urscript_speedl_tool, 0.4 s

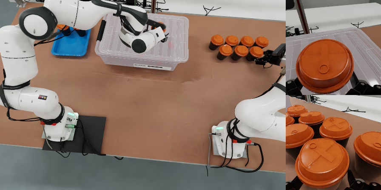R 846 995 716, -53 57 62, 76 0 65, 89. L 107 815 751, 35 57 74, 91 -1 -42, 89. Camera 1038, 1 93 37, 100 -1 0

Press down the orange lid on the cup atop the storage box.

speedl(in_tool([0.000, 0.000, 0.000, 0.00, 0.00, 0.00]), a=5) # right
rq_move(1) # right
speedl(in_tool([-0.001, 0.000, 0.001, 0.00, 0.00, 0.00]), a=5) # left
rq_move(1) # left
